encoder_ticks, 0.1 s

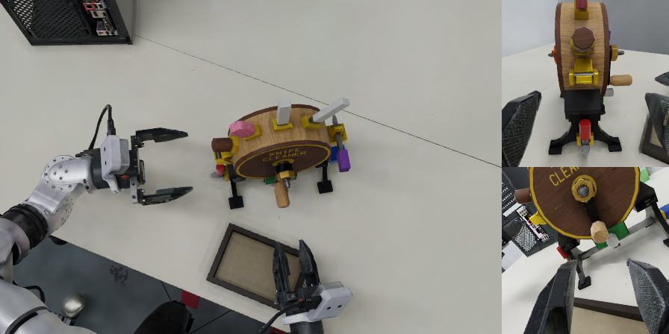R joints 8 -29 32 -22 47 -10 2, 260 -42 86, 85 53 1, 46 -72 -52, 37. L joints -37 74 -66 18 -87 -41 -55, 312 156 139, 49 -87 1, -87 -49 -2, 81. Camera 105 -38 942, 28 11 -95, 37 -93 0
2144,1723,2412,1793,2578,1939,2070,37,1622,2892,1301,2255,1060,1580,1421,81

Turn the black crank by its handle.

2147,1717,2411,1791,2574,1944,2062,38,1630,2901,1297,2261,1056,1587,1431,82
